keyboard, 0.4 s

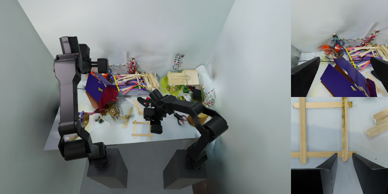R 50 844 396, -34 94 0, 2 1 100, 25. L -240 524 532, 3 66 75, 100 -2 -2, 86. Camera 863, 1 83 56, 100 -2 0

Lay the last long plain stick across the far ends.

R> r21 z25
